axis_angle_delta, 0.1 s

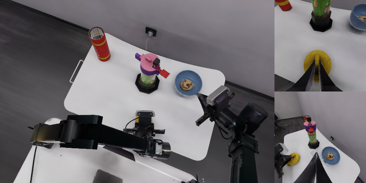R 338 -213 242, 51 79 -34, 84 -54 0, 0. L 211 -51 52, 67 22 -71, 31 -95 -1, 10. Camera 75 -68 912, 28 10 -95, 34 -94 0

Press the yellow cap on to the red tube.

right position: 0.0 0.0 0.0; rotation: -0.33 0.01 0.94 0.1
left position: 0.3 0.2 2.1; rotation: -0.39 -0.92 -0.03 0.6; gripper: 0.0
